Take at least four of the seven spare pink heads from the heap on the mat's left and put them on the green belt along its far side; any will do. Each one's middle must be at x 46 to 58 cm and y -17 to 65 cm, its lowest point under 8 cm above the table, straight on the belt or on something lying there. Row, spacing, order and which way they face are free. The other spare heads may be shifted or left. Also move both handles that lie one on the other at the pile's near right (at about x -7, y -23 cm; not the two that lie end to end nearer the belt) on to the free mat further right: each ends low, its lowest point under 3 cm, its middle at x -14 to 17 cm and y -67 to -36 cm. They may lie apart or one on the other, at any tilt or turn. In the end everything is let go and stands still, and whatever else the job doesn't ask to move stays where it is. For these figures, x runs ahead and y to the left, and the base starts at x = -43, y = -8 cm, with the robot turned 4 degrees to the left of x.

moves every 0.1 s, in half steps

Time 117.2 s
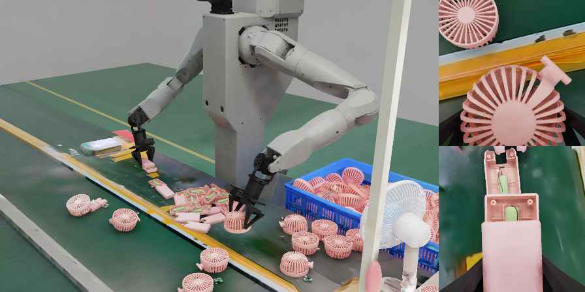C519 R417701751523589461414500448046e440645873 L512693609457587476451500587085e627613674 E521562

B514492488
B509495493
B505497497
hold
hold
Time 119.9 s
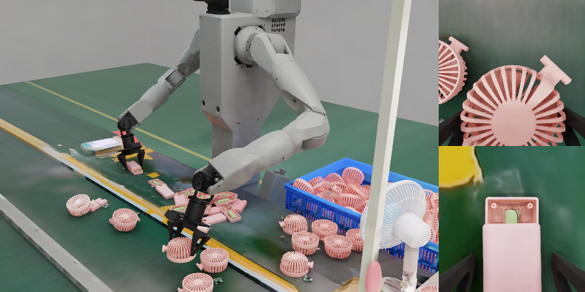C519 R398715778521589460414498450073e441636887 L468696570467587463425500566085e575628649 E521562

L374494395500474503490e320516473
L372500396500476503490e312512476
L382522406498478501490e318508481
L396538418498482501490e328504487
L412534436498486501490e357500490
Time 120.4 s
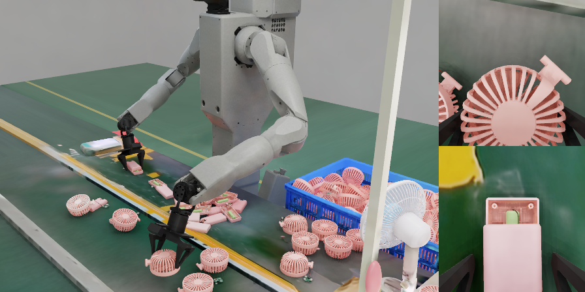C519 R398715778522589460414498450073e442636887 L457700558472587461418500558085e556630646 E521562

L427538450498492501490e380496493
L444534465e406496498
L462528476e434496499
L478518491
L486510498
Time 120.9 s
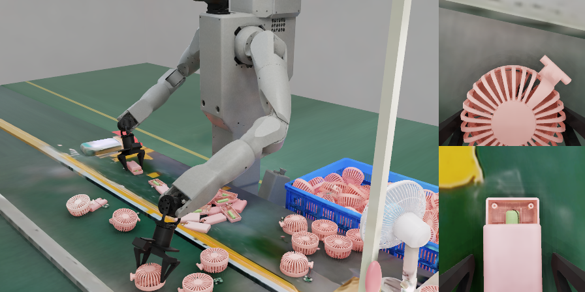C519 R398715778522589460414498450073e442636887 L447708553472587460417499556085e540630646 E521562

L496514495
L500516497
L493512500
L491514504
L491512504
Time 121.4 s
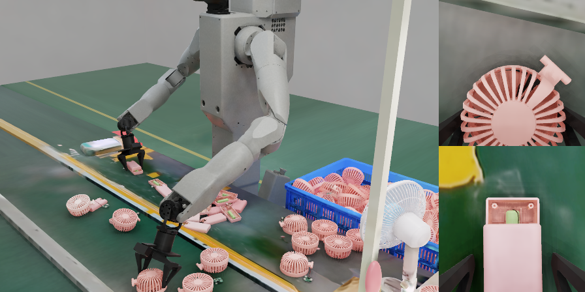C519 R398715778522589460414498450073e442636887 L448712552472587459417499555085e538631647 E521562

L494506502500500500514
L496502501500500500506e497490492
L496500501500500500505e500490493
L496494498
L499494496
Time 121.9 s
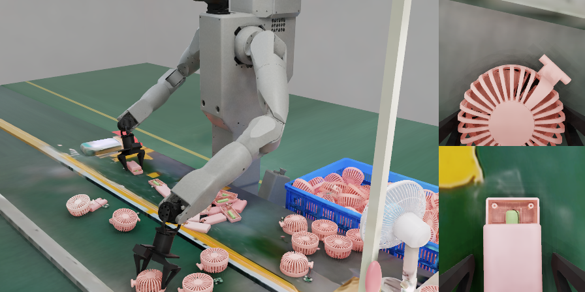C519 R398715778522589460414498450073e442636887 L447713553472587459417499555089e537630646 E521562

hold
hold
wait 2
R498484501 L501482504
R498468504 L504464509
R492450513 L511446514
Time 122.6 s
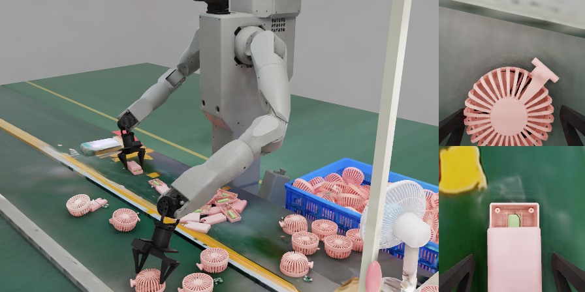C519 R399712777523589460414499449073e441635888 L446707554471587460417499556089e541629645 E521562

R485440524 L523440518
R482438529 L541450522499506498500
R484438529 L555464524500510497500
R490438527 L574482515501516494500
R490440527 L581496512501520494500e586448478
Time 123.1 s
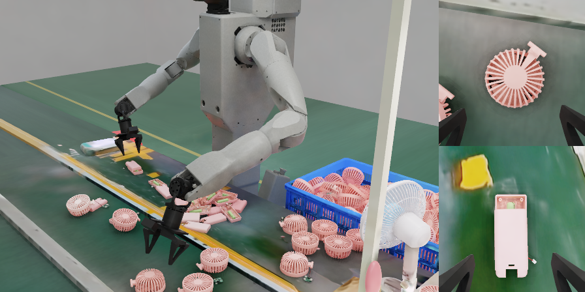C519 R395696782522589459414499450073e438626895 L455696560468587463422498563089e559623642 E521562

R494466519 L586498505498520494500e583440478
R498490511 L587494502498520494500
R501500504 L582492503499520496500
R504502502 L580496503499520496500
L580500507499520496500
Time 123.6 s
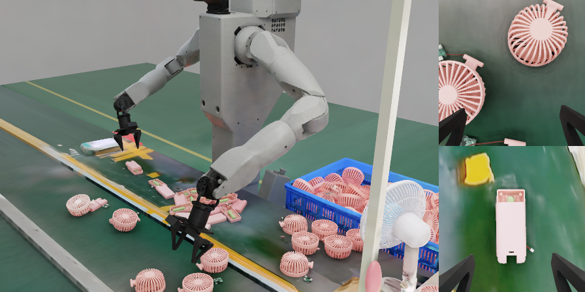C519 R394693784522589460413498450073e437622897 L474695563463588470436499577089e576609638 E521562

L582502509500520493500
L582500509500520493500
L579496506499520496500
L579496508499522496500
L582498509498522494500
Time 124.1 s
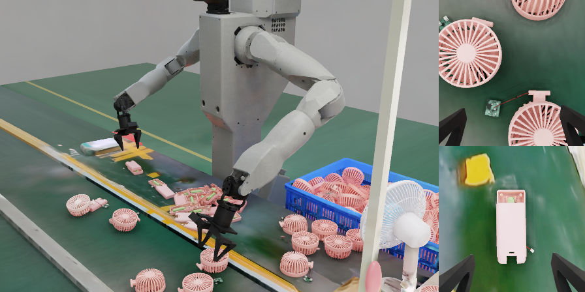C519 R394692784522589460414498450073e437622897 L492695566461589478452501588089e588597638 E521562

L579498508499520496500
L579500508501520494500
L579500508501520494500
L577498510499522496500
L577498510499522496500
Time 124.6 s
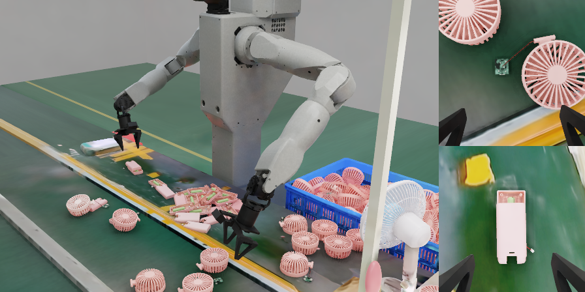C519 R394692784522589460414498450073e437622897 L509695569460591486470501595089e596584639 E521562

L579498508499520496500
L577498510499520496500
L577498512501522494500
L576498511501522494500
L576498508499520496500
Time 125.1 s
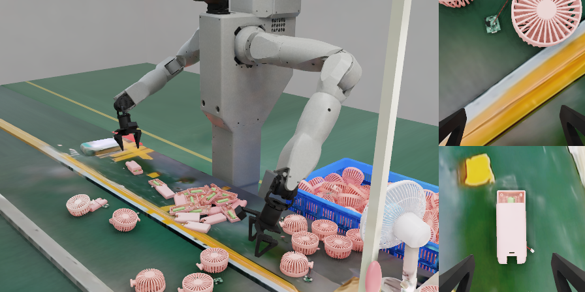C519 R394693784522589460414498450073e437622897 L527695573460592494489501599089e601574640 E521562

L577498510499520496500
L580498510501522494500
L577496510501522494500
L576496508499520496500
L548498504500512497500
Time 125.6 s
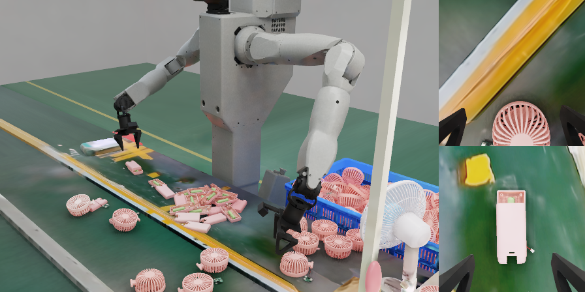C519 R394693784522589460414498450073e437622897 L545694576463593502508501600089e603566641 E521562

L542498503500510497500
L539498506500514497500
L544498509500514497500
L534500505500506497500
L526500501500506497500
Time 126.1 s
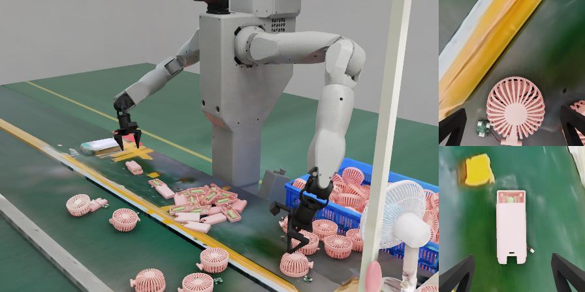C519 R394693784522589460414498450073e437622897 L553694578465593506516500599089e604563641 E521562

L522500503499508498500
L522500503500506500500
L522500503502504499500
L521500502500504497500
L520500503499506498500
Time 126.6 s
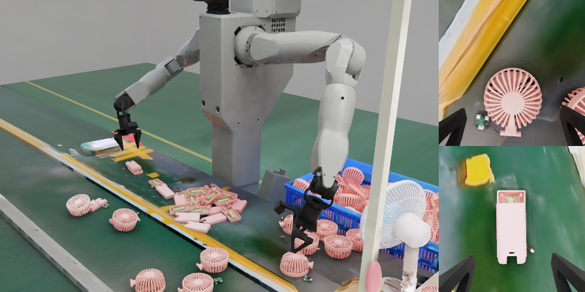C519 R394693784522589460414498450073e437622897 L557694578465593507521500598089e604563641 E521562

L520500503500506500500
L520500503502504499500
L513500500
L506500501
Le495492496
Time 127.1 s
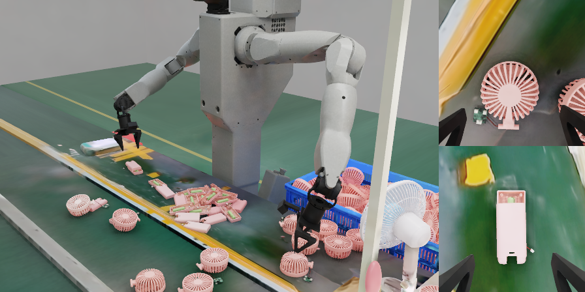C519 R394693784522589460414498450073e437622897 L560694579466594509524500597089e604562641 E521562

hold
L510502503
L508502504
L496498498
L494496495
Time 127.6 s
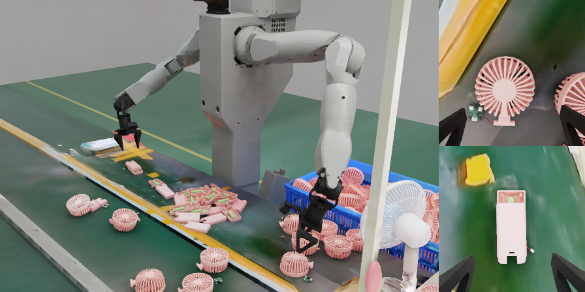C519 R394693784522589460414498450073e437622897 L561695579467594509524499597089e603562641 E521562

hold
hold
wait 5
L495520496499490498500
L490540493497480500500
L486554495498480501500
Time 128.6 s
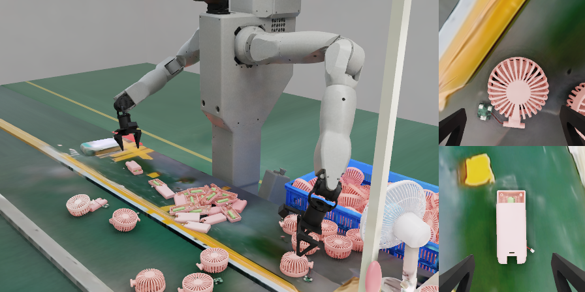C519 R394693784522589460414498450073e437622897 L560697576466594504516502599089e603564641 E521562

L483562508504486502500
L484560509503494500500
L488554507
L491538504
L497530502
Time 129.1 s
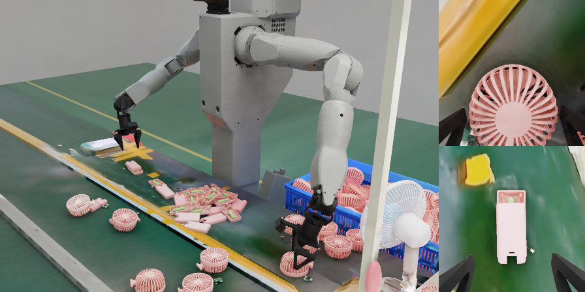C519 R394693784522589460414498450073e437622897 L558709578466594504511500599089e602575641 E521562

L500524503
L497520502
L495516504500500500460
L495510504500500500460
L497506502500500500460
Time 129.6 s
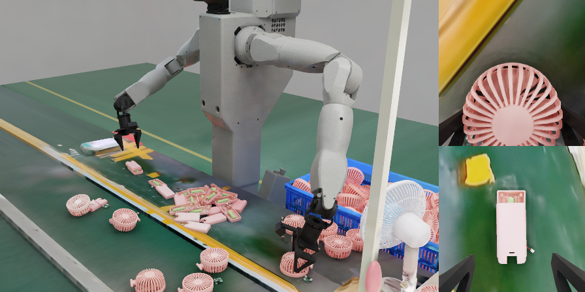C519 R394693784522589460414498450073e437622897 L559711578466594504511500599085e602577641 E521562

L497506502500500500460
L497498502500500500460
L497488502
L498454501
L498424501
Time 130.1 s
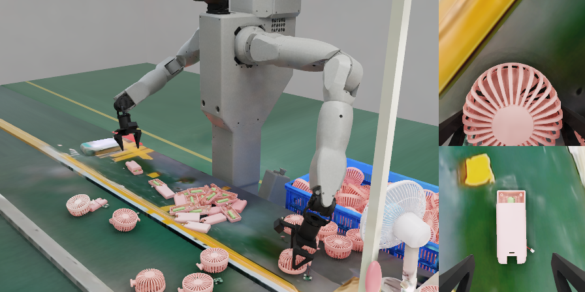C519 R394693784522589460414498450073e437622897 L557708580466594505511498599085e602574641 E521562

L489408488
L477408482
L477444490
L487478500
L501502504
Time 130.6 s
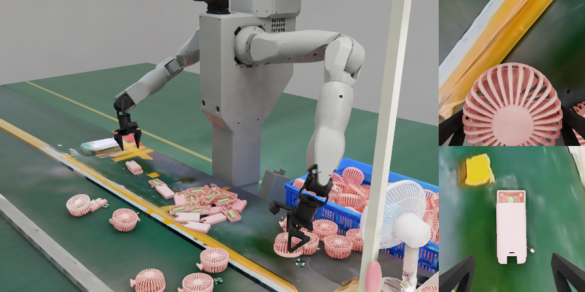C519 R394693784522589460414498450073e437622897 L553693576466594502511502599085e603561641 E521562

L504504505
L501502504
L501502504
hold
hold
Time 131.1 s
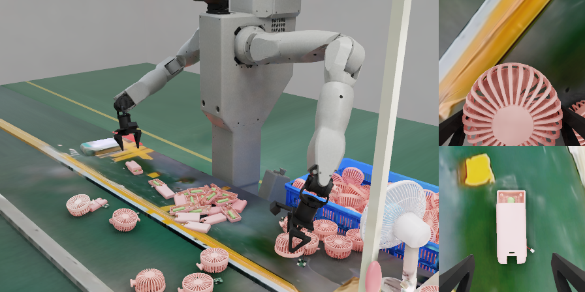C519 R394693784522589460414498450073e437622897 L554693576466594503511501599085e603562641 E521562

hold
hold
L471500502500494500490
L444500499500488500490
L423500500500486503490
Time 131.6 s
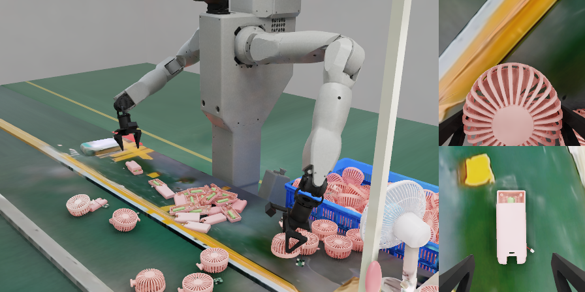C519 R394693784522589460414498450073e437622897 L549694577468595502505500600085e603563641 E521562

L419500498500486503490
L424498499500486503490
L425498496500484503490
L426500498500484503490
L423498498500486503490
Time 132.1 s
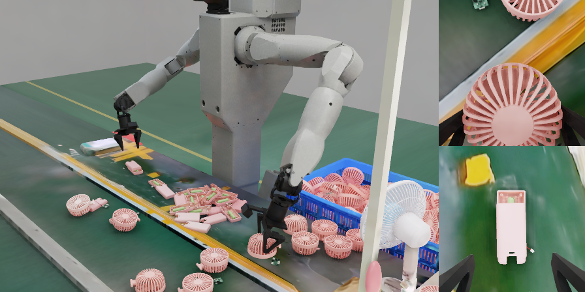C519 R394693784522589460414498450073e437622897 L531694576467594497491500600085e601570640 E521562

L423500500501486502490
L422498499498486501490
L422498499500486503490
L423498500500486503490
L420498497500484503490
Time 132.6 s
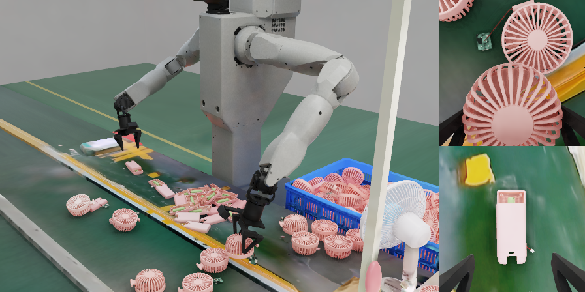C519 R394693784522589460414498450073e437622897 L513694576468594493477500597085e597581639 E521562

L420498497500484503490
L419498498500486503490
L422498499500486503490
L422498499500484503490
L422498496500484503490
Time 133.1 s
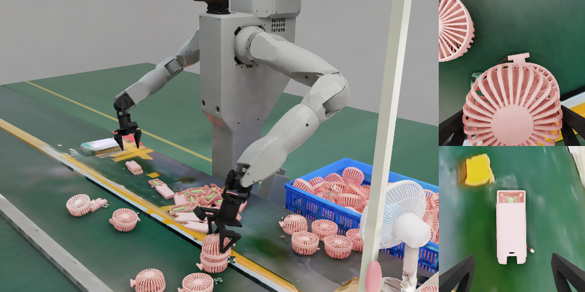C519 R394693784522589460414498450073e437622897 L495694576469594488464500593085e591594638 E521562

L420498497500486503490
L420496497500486503490
L419496498501486502490
L419496498501486502490
L417496500500484503490
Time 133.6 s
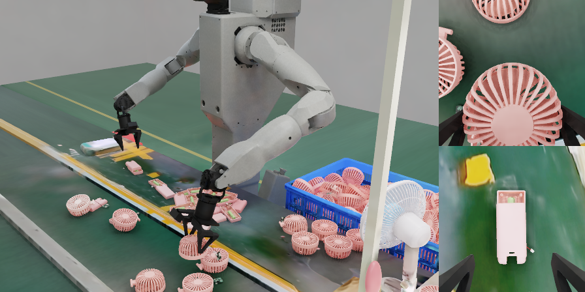C519 R394693784522589460414498450073e437622897 L477694575471594484452500588085e579607638 E521562

L417496500500484503490
L420498500500486503490
L420496500500486503490e435528496
L420496500501486502490e432516493
L415488494500484503490
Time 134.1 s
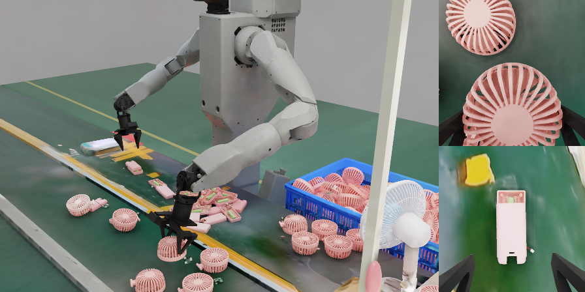C519 R394693784522589460414498450073e437622897 L460696575475595481440500580085e565617639 E521562

L412478486498484504490
L410486497498486504490e423512498
L416490498498486501490
L416488495500484503490
L419498498500486503490
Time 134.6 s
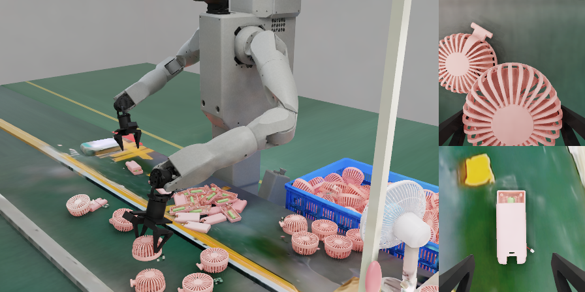C519 R394693784522589460414498450073e437622897 L441694573476594477430500571085e546621640 E521562

L421508502500486503490e419502506
L437532502501490502490e428496504
L451534494
L470518487
L482518493
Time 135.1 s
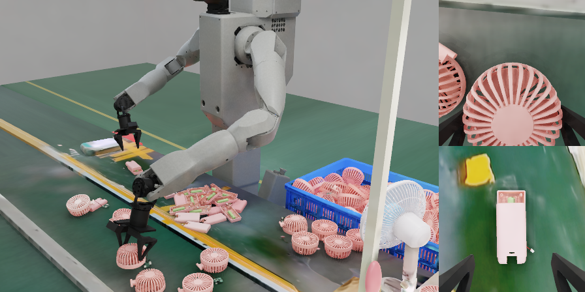C519 R394693784522589460414498450073e437622897 L429702575477595477426498567084e531623642 E521562

L490526493
L494526489e479490498
L490524500e482488496
L489506496
L496502488
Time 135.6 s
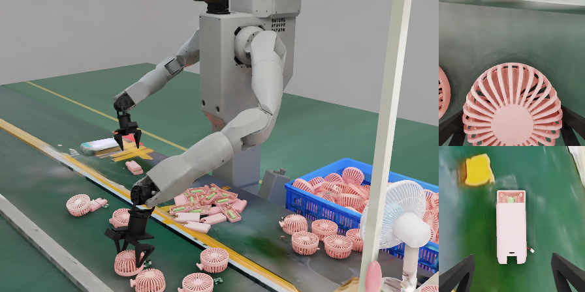C519 R394693784522589460414498450073e437622897 L428709575477595477426498567084e527623643 E521562

L497506490
L498508491
L496512498e490490497
L494510499e491488494
L494496495498498501514
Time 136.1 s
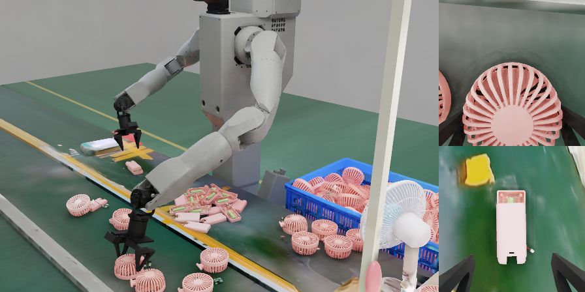C519 R394693784522589460414498450073e437622897 L428711574477594476426499567085e525621642 E521562

L495494494498498501507
L500498497498500501506
hold
L502500496
L502500496
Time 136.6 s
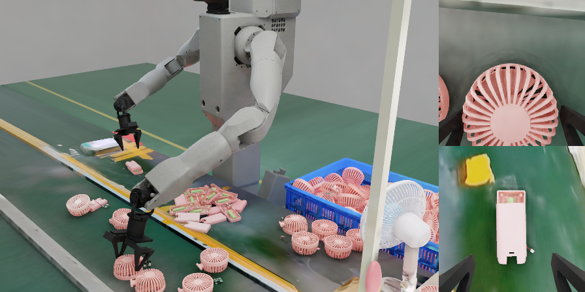C519 R394693784522589460414498450073e437622897 L427711574476594476426499567089e526621642 E521562

hold
L502498496
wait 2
L502482503
L506464508
L515444514
L525436514
L543444520500502497500
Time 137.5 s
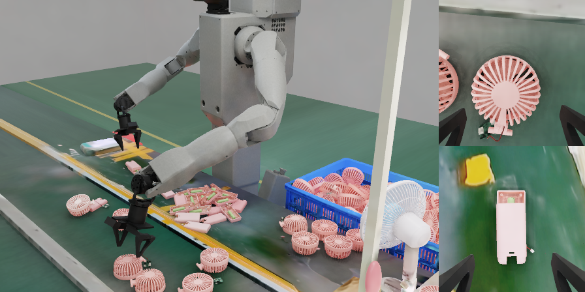C519 R394693784522589460414498450073e437622897 L428699577476594475426498567089e535618639 E521562

L555458524500506497500e581460472
L569480526500510500500e585458474
L576488518497510500500
L578490517499510498500
L577498522499512498500
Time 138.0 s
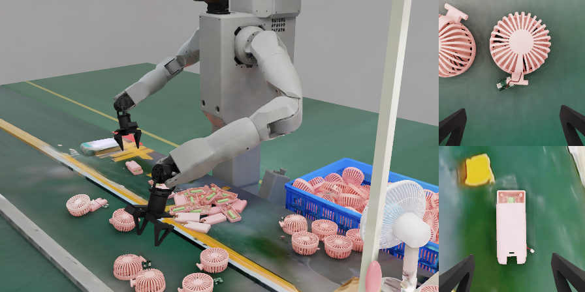C519 R394693784522589460414498450073e437622897 L443694585474594478432498573089e554610634 E521562

L575500526499514498500
L578502527499514498500
L578500524499512498500
L578500524499512498500
L578500524499512498500
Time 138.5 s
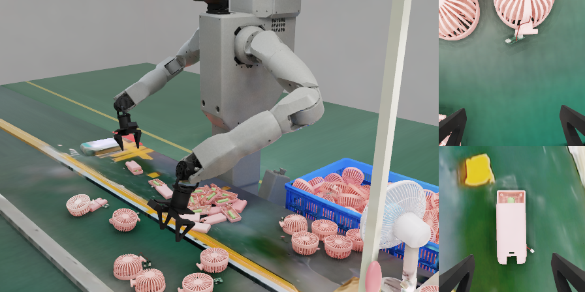C519 R394693784522589460414498450073e437622897 L460694592471594480441499581089e571602634 E521562

L576500525500512497500
L576498525500512497500
L575498524499512498500
L576498525499512498500
L578500527499512498500
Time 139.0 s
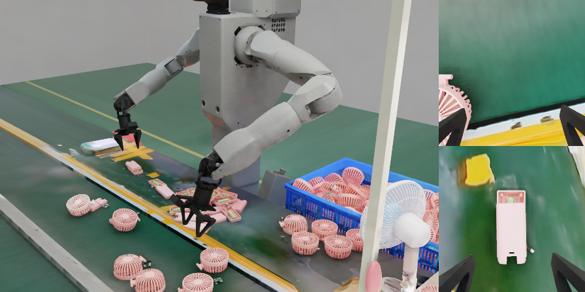C519 R394693784522589460414498450073e437622897 L477694600469594484451499587089e586591635 E521562

L575498526500512500500
L575498526499512498500
L576498525499512498500
L575498526500512497500
L576498525500512497500
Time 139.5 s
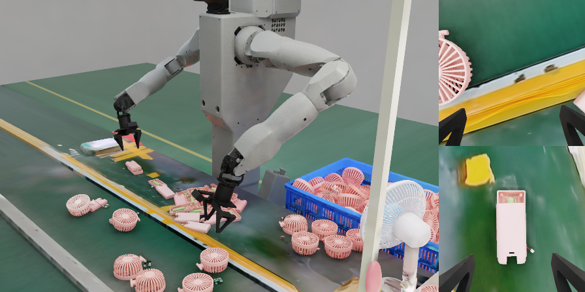C519 R394693784522589460414498450073e437622897 L494694607468594487461499592089e597580638 E521562

L575498526499512498500
L574498529499512498500
L576498528499512498500
L573498528499512498500
L575498526500512497500
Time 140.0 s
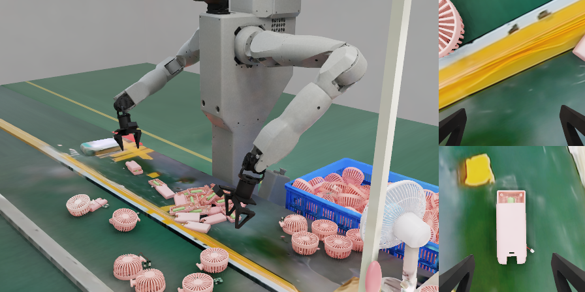C519 R394693784522589460414498450073e437622897 L511694615466594490472500596089e605569642 E521562

L573498528502512499500
L573496528500512500500
L575496526499512498500
L573496528499512498500
L573498528499512498500
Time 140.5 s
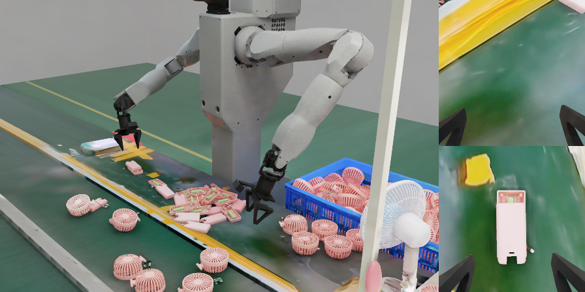C519 R394693784522589460414498450073e437622897 L528694622465594494483500598089e611558647 E521562

L574498529500512497500e506450511
L573498530500512497500e502450509
L578498534500514497500
L584500535502514496500
L577500530500512497500
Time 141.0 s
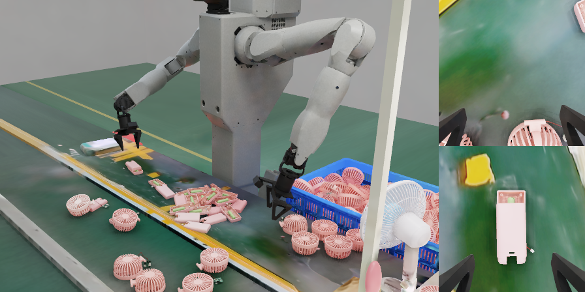C519 R394693784522589460414498450073e437622897 L546694630465594498494500600089e612547650 E521562

L569496526499512498500
L569496528499512498500
L565496526502512499500
L558498524502510499500
L543498518499508498500
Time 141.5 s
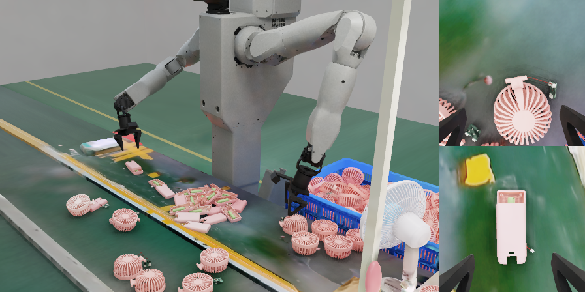C519 R394693784522589460414498450073e437622897 L561694637466594502504499600089e613541652 E521562

L524498509
L522498506500502500500e489488496
L522498509500504500500e488488494
L531500512
L526500508500504497500
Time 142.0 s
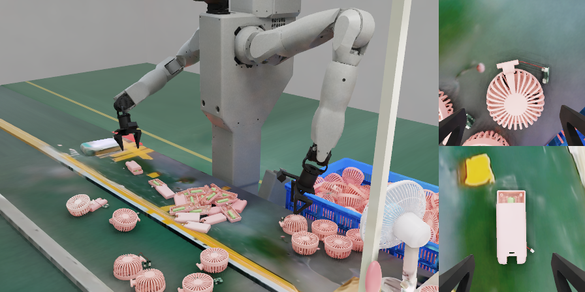C519 R394693784522589460414498450073e437622897 L566694640466594503507499600089e612538652 E521562

L518498504
L516500505
L516498505500502500500
L518498504499504498500
L513498500
